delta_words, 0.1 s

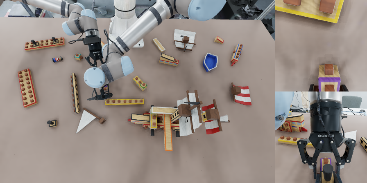R -189 630 423, 20 54 -81, -97 -1 -25, 31. L -178 683 379, -12 89 44, -97 0 -26, 54. Camera 704, 4 91 42, 100 -5 0

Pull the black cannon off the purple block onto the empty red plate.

R left 1 up 2 near 1 tipaway 0 close 30 L right 2 down 1 tipaway 0 close 41
